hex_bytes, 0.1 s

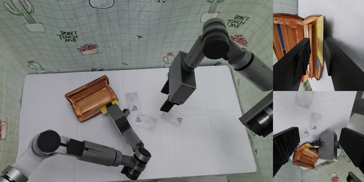R 103 630 234, -27 93 -25, -11 -29 -95, 70. L -112 798 253, -45 56 69, 32 83 -46, 23. Camera 832, 0 92 39, 100 0 0

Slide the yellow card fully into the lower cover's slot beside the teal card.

8008008008008008000778117CE81C8137FF7DEAD2
